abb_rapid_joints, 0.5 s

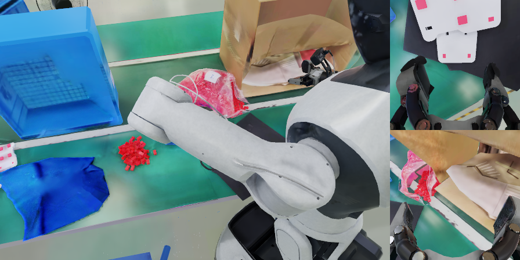R joints -119 -81 123 -126 -60 -34 22, 358 -348 215, 94 24 -24, 25 -97 -1, 120. L joints -21 -66 61 -116 -5 15 -11, 295 114 64, 14 -30 -94, -91 -40 0, 78. Camera -57 514 976, 46 -37 -81, -62 -79 0
T_ROB_R: MoveAbsJ [-118.9,-81.1,123.2,-126.2,-60.3,-34.3,21.9], vmax, fine, tool0;
T_ROB_R: g_MoveTo 120.2;
T_ROB_L: MoveAbsJ [-20.8,-65.6,61.4,-115.9,-4.7,15.3,-10.9], vmax, fine, tool0;
T_ROB_L: g_MoveTo 78.5;

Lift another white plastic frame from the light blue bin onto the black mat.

T_ROB_L: MoveAbsJ [-24.7,-72.4,60.0,-101.7,0.3,-4.7,-18.5], vmax, fine, tool0;
T_ROB_L: g_MoveTo 78.4;
